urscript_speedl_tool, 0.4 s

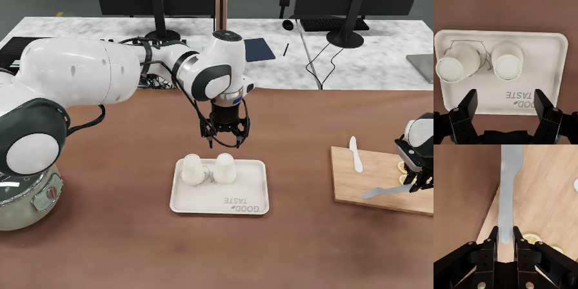R 585 791 620, 0 100 0, -24 0 97, 24. L 24 708 707, 0 100 0, 100 0 0, 74. Camera 874, 0 71 71, 100 0 0

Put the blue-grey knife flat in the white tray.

speedl(in_tool([0.001, 0.000, 0.000, 0.00, 0.00, 0.00]), a=5) # right
rq_move(255) # right
speedl(in_tool([0.000, -0.001, 0.000, 0.00, 0.00, 0.00]), a=5) # left
rq_move(40) # left
